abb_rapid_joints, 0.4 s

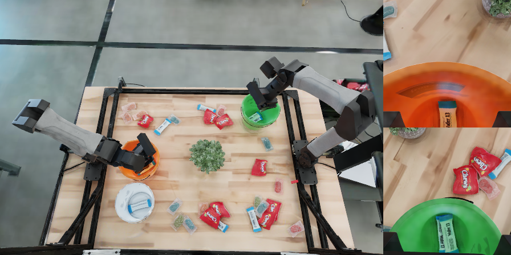R joints -55 88 72 -65 -25 -75, 211 -259 143, -14 42 -90, 92 40 4, 39. L joints -17 66 32 -31 -26 -47, -30 238 59, 29 -49 -82, -84 -54 3, 35. Camera -305 24 1045, 41 1 -91, 2 -100 -1
T_ROB_R: MoveAbsJ [-54.5,88.5,71.9,-64.5,-24.8,-74.6], vmax, fine, tool0;
T_ROB_R: g_MoveTo 39.3;
T_ROB_L: MoveAbsJ [-17.0,66.5,31.6,-30.7,-25.7,-46.9], vmax, fine, tool0;
T_ROB_L: g_MoveTo 35.1;

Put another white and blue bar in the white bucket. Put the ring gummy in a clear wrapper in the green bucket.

T_ROB_R: MoveAbsJ [-48.4,79.7,71.7,-72.2,-22.1,-64.0], vmax, fine, tool0;
T_ROB_R: g_MoveTo 56.7;
T_ROB_L: MoveAbsJ [-16.0,63.2,40.2,-38.2,-25.6,-43.9], vmax, fine, tool0;
T_ROB_L: g_MoveTo 35.5;
